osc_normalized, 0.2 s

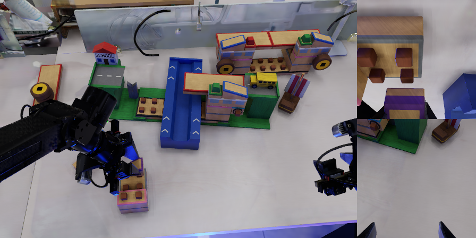R 259 -311 178, 68 19 -71, 26 -96 0, 53. L 297 81 77, 5 -49 -87, 100 8 1, 31. Camera -2 0 710, 56 -2 -83, -2 -100 1

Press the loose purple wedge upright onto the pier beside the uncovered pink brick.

[0.000, 0.000, 0.000, 0.000, 0.000, 0.000, -0.24, -0.004, -0.006, -0.001, 0.004, -0.003, -0.003, 1.00]
